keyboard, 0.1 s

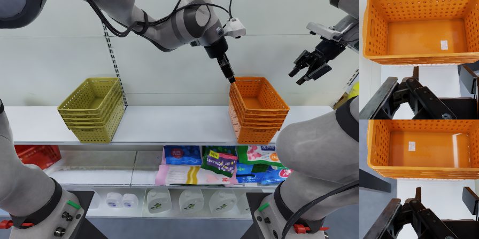R 461 351 621, -50 87 0, 1 0 100, 62. L 200 338 621, 53 85 -2, -4 0 -100, 62. Camera 628, -1 67 74, 100 2 0

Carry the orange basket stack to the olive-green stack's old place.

R> x1 L> x1
